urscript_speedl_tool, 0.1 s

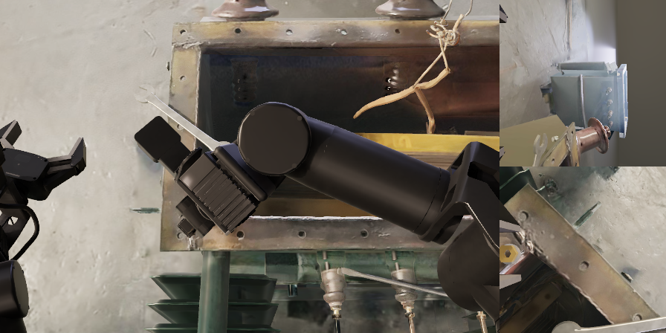R -71 779 240, -17 97 15, 70 1 72, 43. L -319 770 384, 26 25 93, 96 -1 -26, 107. Camera 1007, 0 93 38, 100 0 0

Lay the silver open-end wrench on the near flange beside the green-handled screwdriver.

speedl(in_tool([0.218, 0.140, -0.040, 0.02, 0.60, -0.09]), a=5) # right
rq_move(150) # right
speedl(in_tool([0.000, 0.000, 0.000, 0.00, 0.00, 0.00]), a=5) # left
rq_move(0) # left
